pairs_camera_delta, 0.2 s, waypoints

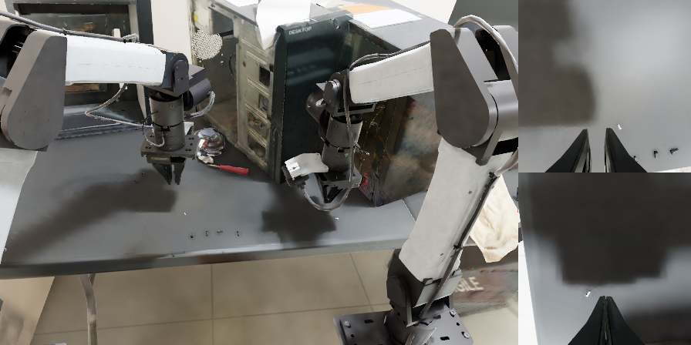R 142 51 753, -6 78 62, -25 -61 75, 2. L -177 11 755, -8 77 63, 100 6 5, 14. Camera 553, 7 -79 -62

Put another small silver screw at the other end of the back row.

R: position x=-66 y=-6 z=-33 rotation rx=-1.8 ry=+19.4 rz=+15.6 grip=-2 | L: position x=-45 y=-30 z=+23 rotation rx=-2.9 ry=+10.1 rz=+8.5 grip=-1
